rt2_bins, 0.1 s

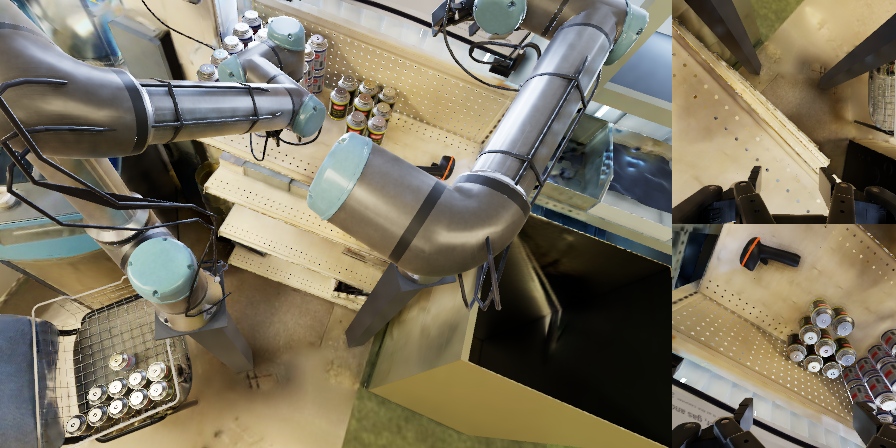R 378 -372 425, 49 0 -87, 2 100 1, 88. L 362 7 139, 0 0 -100, -17 98 0, 57. Camera -298 107 876, 45 -20 -87, -22 -97 11

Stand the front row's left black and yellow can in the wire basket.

0 128 128 128 128 128 128 0 137 109 129 128 128 128 88
